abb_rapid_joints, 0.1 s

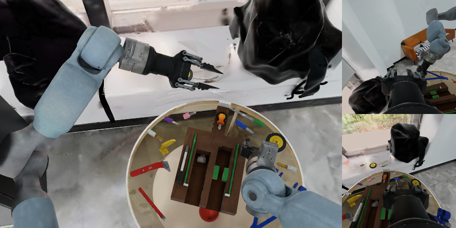R joints -132 -51 88 116 132 0 56, 553 -88 224, 67 10 -73, 16 -99 0, 42. L joints 0 -45 -2 -89 -30 21 69, 564 73 478, 27 -91 -33, -91 -13 -39, 37. Camera 129 17 1232, 37 15 -92, 39 -92 0
T_ROB_R: MoveAbsJ [-132.2,-50.9,88.3,116.5,132.5,0.0,56.2], vmax, fine, tool0;
T_ROB_R: g_MoveTo 42.0;
T_ROB_L: MoveAbsJ [0.2,-45.5,-1.7,-88.8,-29.9,21.2,69.2], vmax, fine, tool0;
T_ROB_L: g_MoveTo 37.2;

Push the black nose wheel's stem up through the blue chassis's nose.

T_ROB_R: MoveAbsJ [-135.1,-56.8,89.7,112.2,133.7,1.7,57.1], vmax, fine, tool0;
T_ROB_R: g_MoveTo 41.5;
T_ROB_L: MoveAbsJ [-4.6,-45.7,1.4,-86.7,-27.7,20.6,74.6], vmax, fine, tool0;
T_ROB_L: g_MoveTo 36.0;
